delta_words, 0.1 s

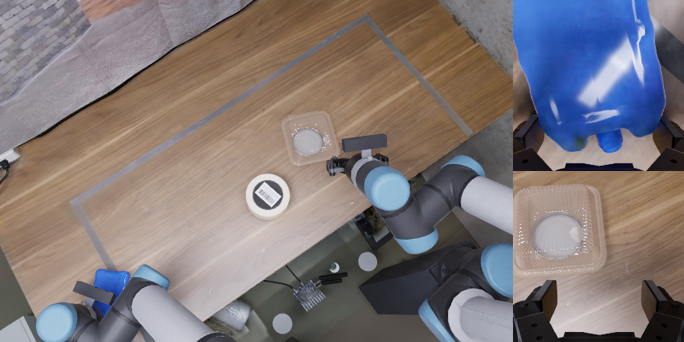R 228 1087 360, -6 87 50, 99 -1 14, 65. L -392 1240 -20, 0 100 0, 94 0 -33, 85. Camera 1252, 0 96 29, 100 0 0

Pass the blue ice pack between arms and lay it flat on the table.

R right 0 tipaway 0 open 1 L right 1 down 1 away 4 tipaway 0 open 1
